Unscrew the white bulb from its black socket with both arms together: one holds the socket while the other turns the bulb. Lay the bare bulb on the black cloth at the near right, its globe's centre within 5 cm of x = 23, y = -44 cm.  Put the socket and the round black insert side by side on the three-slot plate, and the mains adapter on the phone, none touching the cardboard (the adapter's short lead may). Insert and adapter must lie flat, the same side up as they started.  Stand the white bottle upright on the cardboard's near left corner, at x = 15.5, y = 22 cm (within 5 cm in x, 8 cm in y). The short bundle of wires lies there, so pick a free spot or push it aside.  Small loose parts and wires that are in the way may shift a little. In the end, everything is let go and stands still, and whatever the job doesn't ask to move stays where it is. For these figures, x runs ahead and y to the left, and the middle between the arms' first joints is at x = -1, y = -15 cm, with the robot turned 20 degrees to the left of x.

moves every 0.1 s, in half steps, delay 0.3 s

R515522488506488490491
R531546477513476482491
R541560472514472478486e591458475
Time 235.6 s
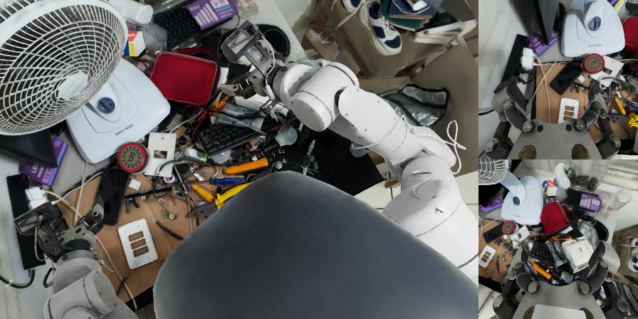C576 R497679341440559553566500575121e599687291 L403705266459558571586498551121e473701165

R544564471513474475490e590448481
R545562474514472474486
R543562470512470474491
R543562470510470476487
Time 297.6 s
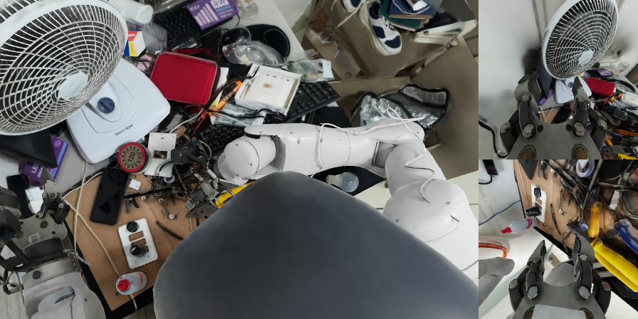C576 R471726272443577470559564550053e584687298 L408649275460504591592501540060e450693155

R539506501513516480500e473340639
R559510519523522472500e453320638
R590524531527530460505e451334608
R610532536531536455505e451364578
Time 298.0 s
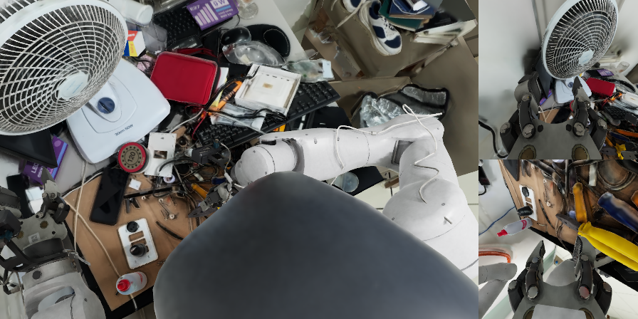C576 R479726270446581476569559542057e590679303 L408649275460504591592501540060e450693155

R621534536533538452505e455404552
R623532530534536453500e456440532
R619528518531532455500e452466519
R611524508528530459500e444476514
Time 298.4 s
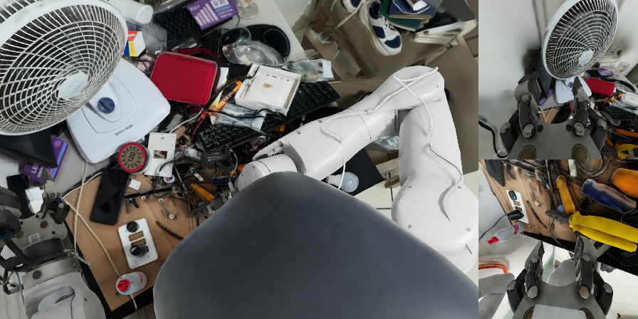C576 R490729271458590492584542535062e583662316 L408649275460504591592501540060e450693155

R595518503523524463505e439480511
R568510498517516473505
R539506498511510486500
R519504496504504493500e464474505
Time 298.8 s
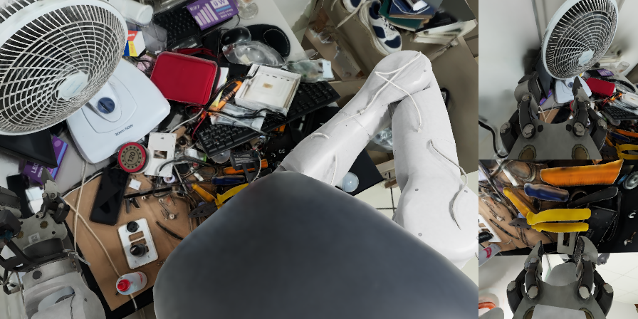C576 R510734274485598515597512519065e575656319 L408649275460504591592501540060e450693155

R517504496504504493500e457466508
R517500503507506493500
R518502502507506493500
R514504500506504494500e466474502
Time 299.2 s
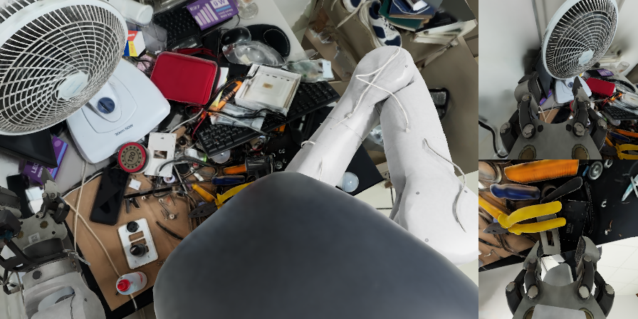C576 R516736273494598521599504513067e567653320 L408649275460504591592501540060e450693155

R513504499503504495500e460464503
R510500504503502495500
R510500504503504495500
R511502502505504496500e466472498
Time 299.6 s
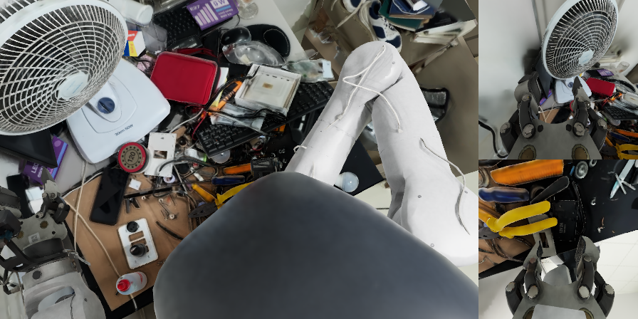C576 R519737273499597524600498509067e561649320 L408649275460504591592501540060e450693155

R509502501e459462498
R502498504
hold
hold
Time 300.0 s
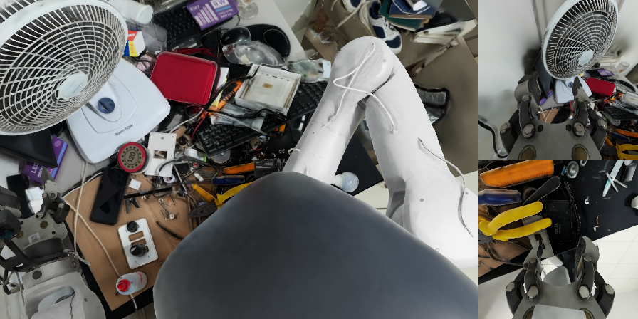C576 R522737273503597526600496506067e557646320 L408649275460504591592501540060e450693155

hold
R502528497508504505500
R506558494519504512500
R512560489511500505500e446530477
R512546489e450500482
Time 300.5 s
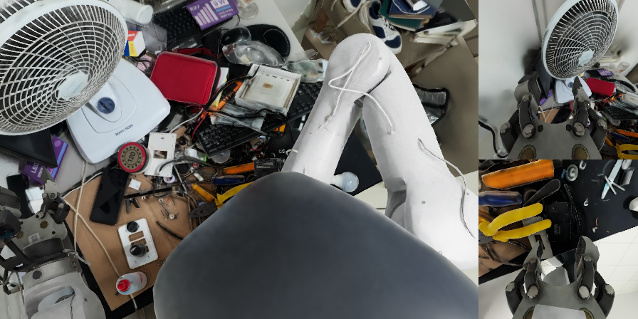C576 R521738274501596528600497506067e553644320 L408649275460504591592501540060e450693155

R498524503
R498514503
R500506500500500500471e477486492
R500504500500500500471e478484493
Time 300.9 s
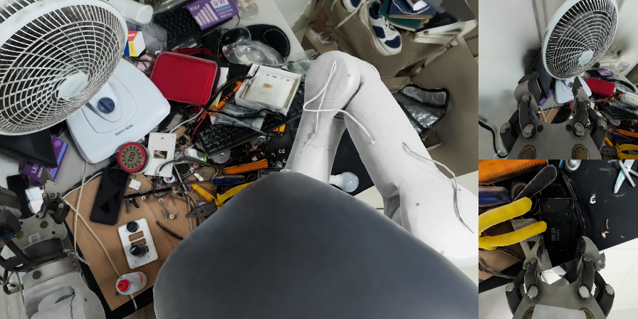C576 R522747273498594534600500505067e545648317 L408649275460504591592501540060e450693155

R498500503502498501479
R499500502502500501479
R499500502500500500479
R507500504
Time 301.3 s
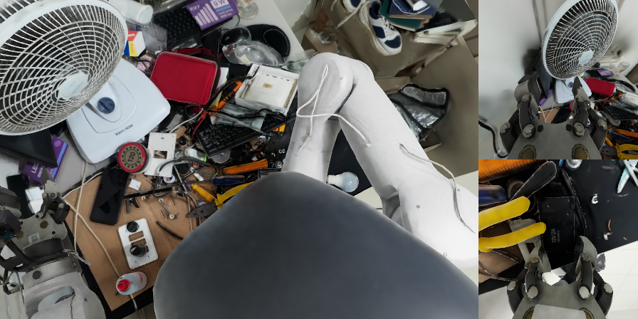C576 R522749273498594534600500505061e542647316 L408649275460504591592501540060e450693155

R516500508
R522500509e487474499
R523500508e477470495
R522490509
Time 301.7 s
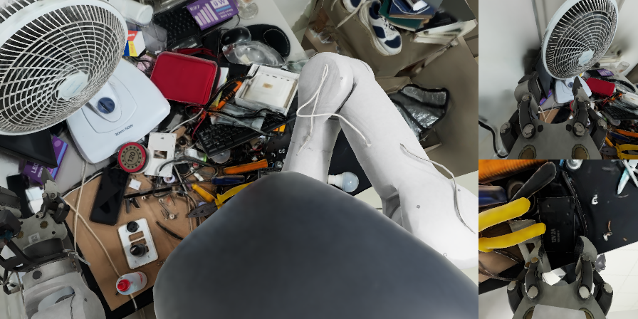C576 R523749273498594534600501506061e542646316 L408649275460504591592501540060e450693155

R521482508
R508470505493500500490e506448506
R502460504486502500490e519428512
R494448513484502495490
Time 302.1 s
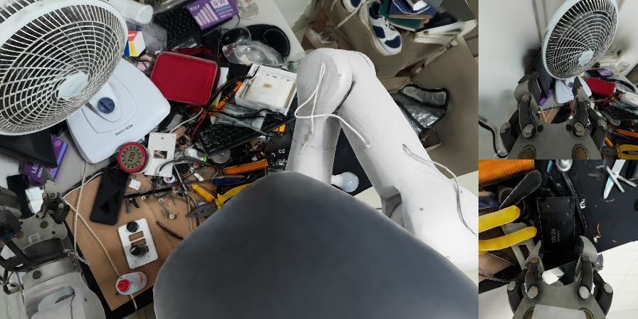C576 R527748274498594534600500505061e541640316 L408649275460504591592501540060e450693155

R496442514481504488490
R489462514490504496490
R489484510
hold
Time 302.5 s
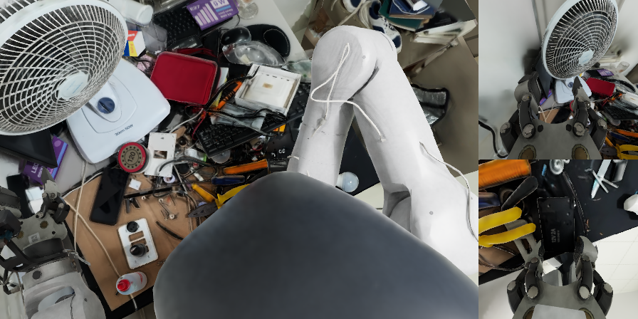C576 R529738275505598521600494505061e546628318 L408649275460504591592501540060e450693155

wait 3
R494470517487496499490
R489442533471490498490
R469440545474492512490
R461450539479492522490
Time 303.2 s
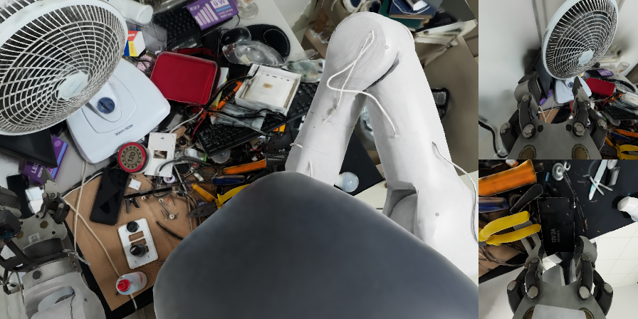C576 R528736276505598518600494505061e552622319 L408649275460504591592501540060e450693155

R451468521487486528490
R440480512497482531490
R434490499497478527490
R432494492496478521490e477500502
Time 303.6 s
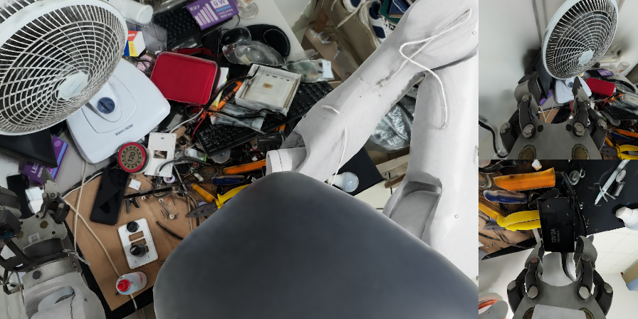C576 R521725282492600500598508518061e574613320 L408649275460504591592501540060e450693155

R451500495499486513490e473494502
R451500495498484511490
R437500491493478512490
R441498496494480513490
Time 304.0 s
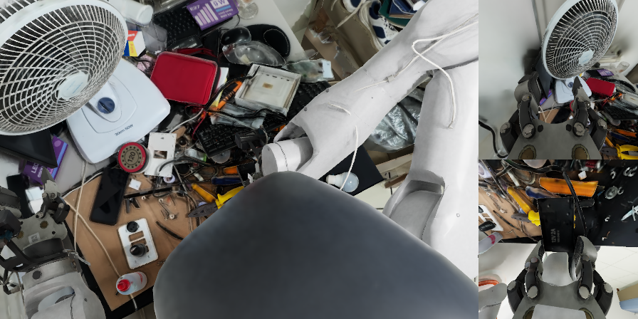C576 R508723281476597496592524531061e575614320 L408649275460504591592501540060e450693155

R441500496495480511490
R434500492493478512490
R437500495495480511490
R438502494495480511490e469522504
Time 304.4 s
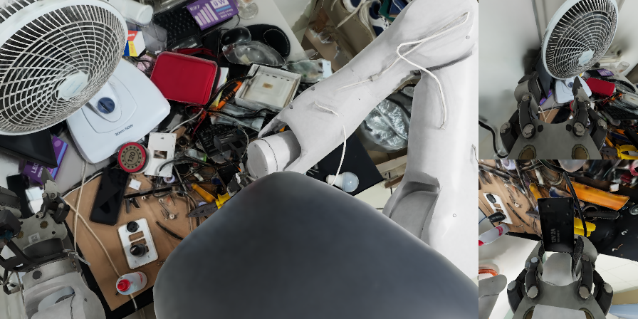C576 R497722280470595488585532542061e570614320 L408649275460504591592501540060e450693155

R431502490493478512490e466528502
R434504492493482512490
R435506494502482508490
R432508492508480505490
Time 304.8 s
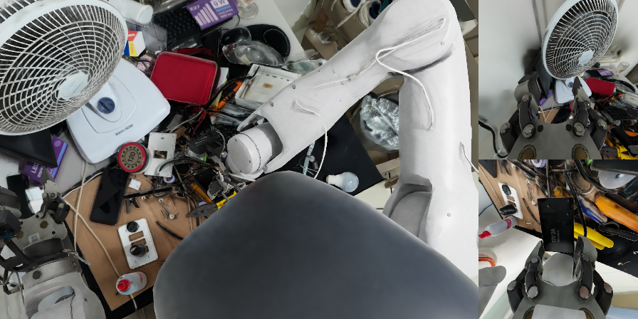C576 R482722278464590477573543554061e562617320 L408649275460504591592501540060e450693155

R435506487511480505490
R435510487514482504490
R430512487518482502490e433518479
R435512487518484502490e437520477
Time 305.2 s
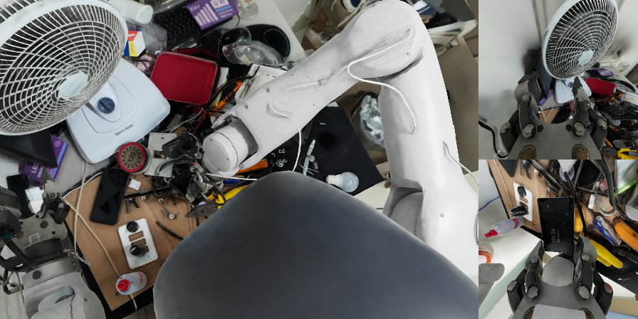C576 R469723277462589476563544565061e551619318 L408649275460504591592501540060e450693155

R432510483517484503490
R432514488519482503490
R427514485519482503490
R430514484519484500490
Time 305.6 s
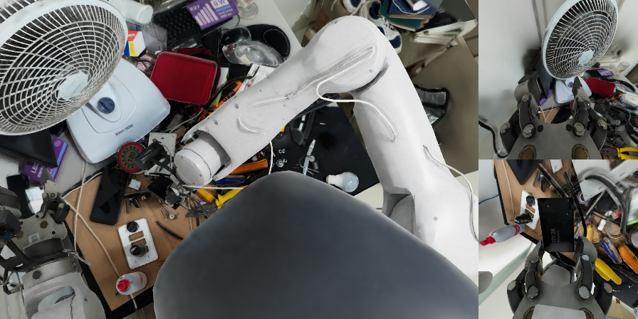C576 R456725275463591484554536576061e538621313 L408649275460504591592501540060e450693155

R429514486519482500490e440524457
R428514487519482503490e443528455
R427514485517484503490
R428514483519484503490
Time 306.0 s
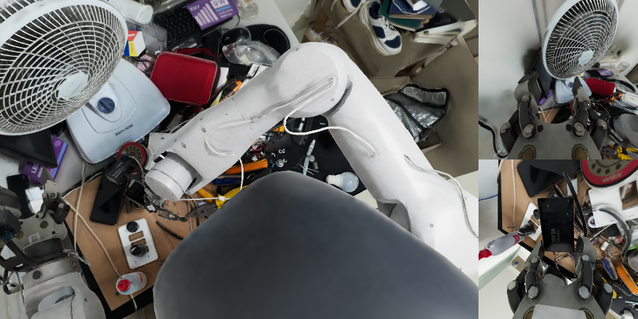C576 R443727274463592491544526586061e526623305 L408649275460504591592501540060e450693155

R427516485519484503490
R456512487511490502490e473530468
R460520492510490499490e475542468
R449530494511490498490
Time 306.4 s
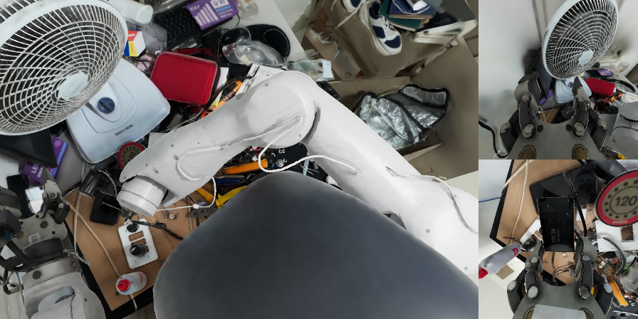C576 R429730272462592499534515593061e515628296 L408649275460504591592501540060e450693155

R444532491513488499490
R467520489508492498490
R482524495504496498490e492542476
R486530500502498497490e496550481
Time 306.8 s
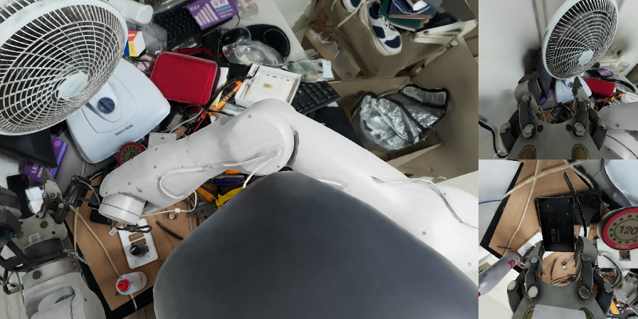C576 R419734271462592504526506596061e509635287 L408649275460504591592501540060e450693155

R490536496500500496490
R491528492
R493522496
R496518500501498498490
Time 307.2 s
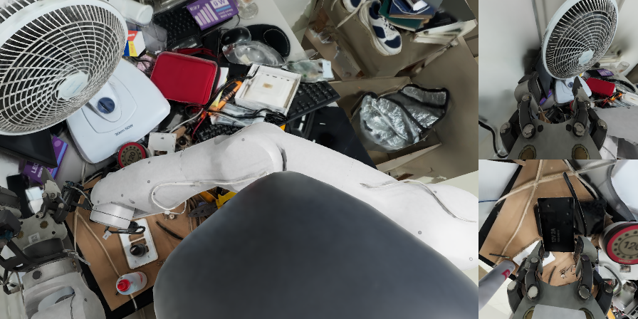C576 R414740271464593507523502597061e506643280 L408649275460504591592501540060e450693155

R496514500
R494512498e501532484
R495514497499500497490e504540486
R499516494
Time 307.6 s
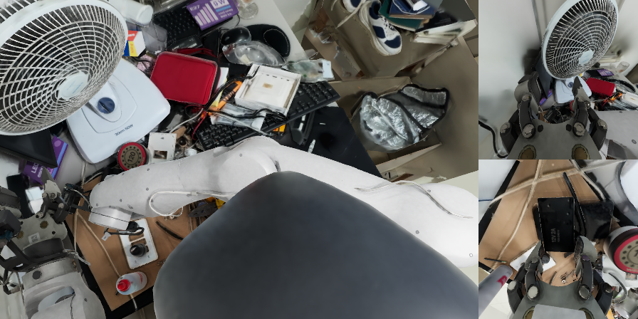C576 R413743271465593507522501598061e505649276 L408649275460504591592501540060e450693155

R497514493
R498506492
R501504491
R500502496
